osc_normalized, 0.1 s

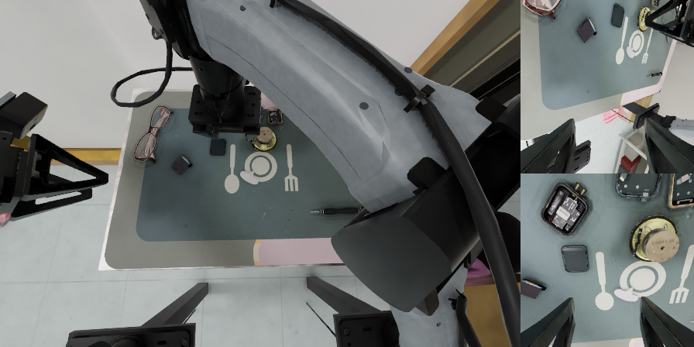R 365 49 83, -3 -2 -100, -8 -100 3, 56. L 255 236 159, 8 -65 -75, 14 -74 66, 60. Camera 171 20 453, 30 -5 -95, -5 -100 4

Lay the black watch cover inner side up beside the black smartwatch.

[-0.022, -0.086, 0.029, 0.000, 0.004, -0.001, -0.15, 0.000, 0.000, 0.000, 0.000, 0.000, 0.000, -0.24]
